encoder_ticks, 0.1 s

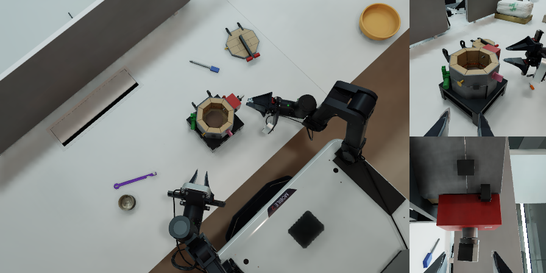R joints 12 110 19 95 -25 -90, 371 -152 114, 79 61 3, -2 -1 100, 43. L joints -4 55 33 5 49 16, 294 156 225, 57 -79 -21, -81 -58 -1, 27. Camera 204 200 1200, 17 -13 -98, -69 -73 -2
2186,3295,2262,3125,1758,1027,43,2006,2672,2427,2105,2610,2230,27

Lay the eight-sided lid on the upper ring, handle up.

2120,3229,2232,3097,1765,1095,44,2006,2672,2427,2105,2610,2230,28
